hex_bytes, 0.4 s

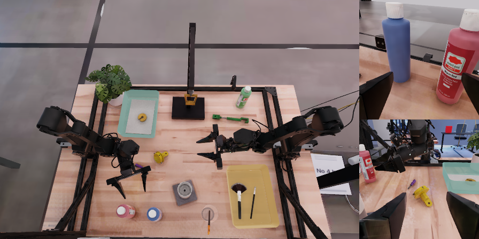R 72 866 276, -98 18 -3, -3 -1 100, 45. L -194 927 109, 31 27 -91, -94 -3 -33, 79. Camera 1025, -1 90 43, 100 1 0

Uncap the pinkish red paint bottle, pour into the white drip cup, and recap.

8008008008008008006BD7A4A0F7FE64A87B880005
